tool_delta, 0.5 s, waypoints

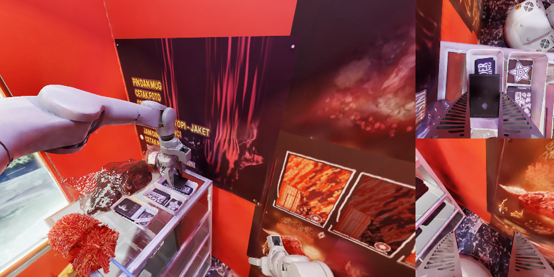R 250 857 381, -1 88 48, 100 2 -1, 119. L -156 571 603, 3 100 6, -44 7 -90, 61. Base. Camera 644, 0 50 87, 100 0 0

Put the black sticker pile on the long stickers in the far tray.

R500500500500500500499 L505498509501501500497
